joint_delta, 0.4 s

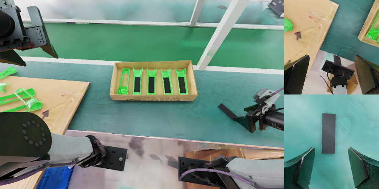R joints -55 98 54 -50 -49 -105, 240 -370 52, 59 47 -66, 70 -70 13, 64. L joints 36 86 110 -87 5 9, 233 367 312, 40 19 -89, 43 -90 0, 87. Camera 23 28 549, 46 8 -88, 13 -99 -2

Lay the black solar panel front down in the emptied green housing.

R500544520509500516501
